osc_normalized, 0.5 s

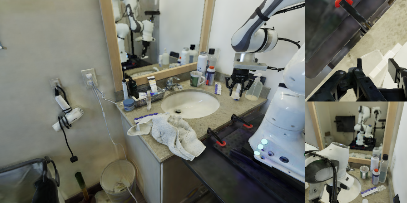R 261 -162 118, -15 18 -97, 75 66 1, 45. Camera -103 602 523, 73 -45 -52, -54 -84 -3

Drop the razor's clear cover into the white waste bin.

[0.219, 0.279, 0.056, -0.028, -0.034, 0.078, 0.41]
